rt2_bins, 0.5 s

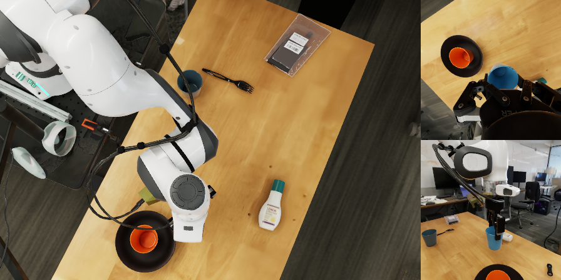R 548 -192 161, -1 -1 -100, 38 92 -1, 76. Camera 648 -285 1420, -11 22 -97, 90 44 0

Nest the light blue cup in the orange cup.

0 104 88 134 127 128 106 151
